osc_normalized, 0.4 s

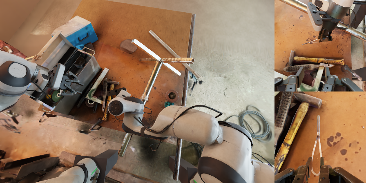R 472 212 82, 32 13 -94, 33 -94 -1, 20. L 478 414 300, 1 -55 -84, -100 0 -1, 47. Camera 266 43 934, 33 5 -94, 9 -100 -3

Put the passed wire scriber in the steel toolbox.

[-0.007, -0.038, 0.146, 0.001, -0.005, 0.453, 0.99, 0.000, 0.000, 0.000, 0.000, 0.000, 0.000, -0.08]
